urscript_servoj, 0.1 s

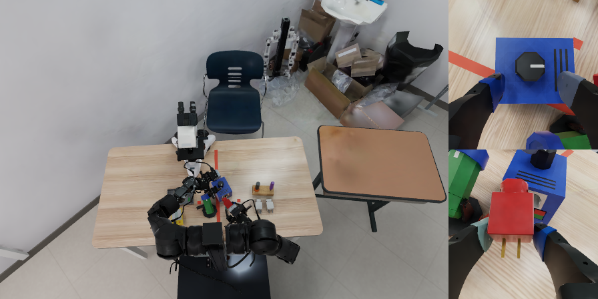R joints -5 33 -52 84 17 -17 24, 244 -55 78, 79 49 -37, 58 -80 18, 36. L joints -45 -24 65 65 -42 -27 26, 351 -2 108, 26 -63 -73, -91 -41 3, 51. Camera -182 -38 1380, 51 0 -86, -4 -100 -2
servoj([-0.0841, 0.5798, -0.9049, 1.4575, 0.2946, -0.3005, 0.4106]) # right
rq_move(163) # right
servoj([-0.7774, -0.4202, 1.1385, 1.1431, -0.7379, -0.4713, 0.4605]) # left
rq_move(124) # left

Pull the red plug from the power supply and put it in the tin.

servoj([-0.0622, 0.6051, -0.9282, 1.4281, 0.2257, -0.2906, 0.4976]) # right
rq_move(255) # right
servoj([-0.7778, -0.5307, 1.0983, 1.3931, -0.8580, -0.3853, 0.6616]) # left
rq_move(122) # left
